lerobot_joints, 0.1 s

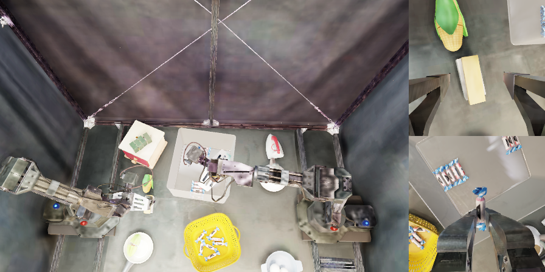R joints -9 16 -13 -13 77 24, 123 -8 209, 25 13 -96, 83 -54 15, 9. L joints -14 -32 65 38 49 -117, 44 263 86, 36 -32 -87, -21 -94 26, 62. Camera -220 12 1243, 43 1 -90, 2 -100 0
{"right_j1.pos": -9.0, "right_j2.pos": 16.1, "right_j3.pos": -13.4, "right_j4.pos": -13.2, "right_j5.pos": 77.2, "right_j6.pos": 24.4, "right_grip.pos": 15, "left_j1.pos": -13.5, "left_j2.pos": -31.7, "left_j3.pos": 65.3, "left_j4.pos": 37.8, "left_j5.pos": 49.4, "left_j6.pos": -116.5, "left_grip.pos": 99}

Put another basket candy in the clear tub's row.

{"right_j1.pos": -16.9, "right_j2.pos": 20.4, "right_j3.pos": -16.4, "right_j4.pos": -13.2, "right_j5.pos": 70.3, "right_j6.pos": 3.6, "right_grip.pos": 1, "left_j1.pos": -13.5, "left_j2.pos": -31.7, "left_j3.pos": 65.3, "left_j4.pos": 37.8, "left_j5.pos": 49.4, "left_j6.pos": -116.5, "left_grip.pos": 99}
